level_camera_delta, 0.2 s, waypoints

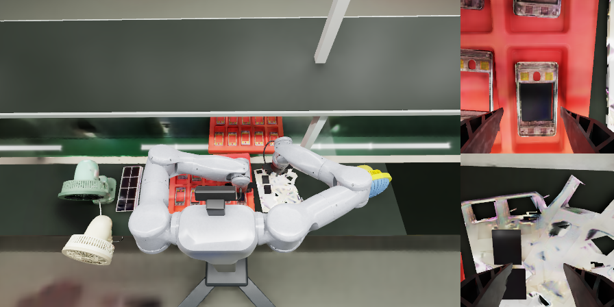R 207 1202 516, 0 100 0, 100 0 3, 46. L 32 1215 421, 0 100 0, 100 0 3, 54. Camera 1275, -1 88 47, 100 1 0

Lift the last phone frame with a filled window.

R501500499500499500499 L506510496500500500499
